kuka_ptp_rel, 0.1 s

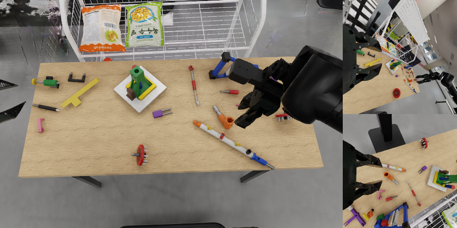R joints 117 -126 -108 -109 -28 70 52, 451 -209 112, 4 26 -96, 93 -37 -7, 45. L joints 10 67 3 -78 35 -28 -60, 475 401 242, 55 -74 -38, -81 -37 -46, 44. Camera 157 10 846, 38 -2 -92, -3 -100 0

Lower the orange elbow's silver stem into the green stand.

R: PTP_REL {A1 0.14, A2 -0.19, A3 0.51, A4 0.09, A5 0.72, A6 -0.29, A7 -0.17}
R: GRIP(44.4)
L: GRIP(44.3)
